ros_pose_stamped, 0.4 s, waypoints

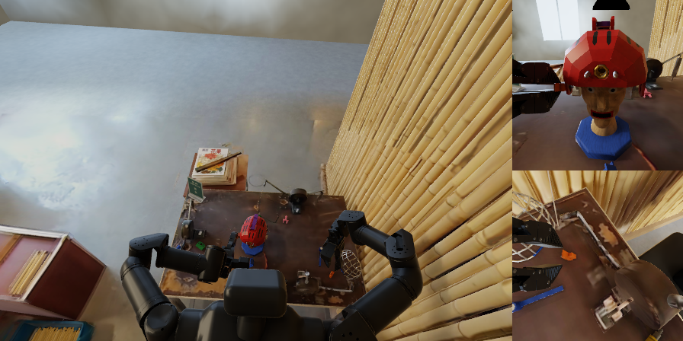R 352 -381 64, -30 -15 -94, 52 80 -30, 29. L 456 105 128, 91 -13 -40, -40 5 -92, 8. Camera -99 -3 1261, 66 1 -75, 5 -100 2
right_pose: {position: {x: 0.3523, y: -0.3812, z: 0.0641}, orientation: {x: -0.291, y: -0.942, z: 0.119, w: 0.121}}
right_gripper: {position: 0.0292}
left_pose: {position: {x: 0.4561, y: 0.1047, z: 0.1281}, orientation: {x: -0.550, y: 0.631, z: -0.415, w: 0.356}}
left_gripper: {position: 0.0084}

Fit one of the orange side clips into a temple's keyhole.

right_pose: {position: {x: 0.3524, y: -0.3818, z: 0.0649}, orientation: {x: -0.291, y: -0.941, z: 0.119, w: 0.122}}
right_gripper: {position: 0.0300}
left_pose: {position: {x: 0.4535, y: 0.1048, z: 0.1226}, orientation: {x: -0.500, y: 0.562, z: -0.502, w: 0.426}}
left_gripper: {position: 0.0000}
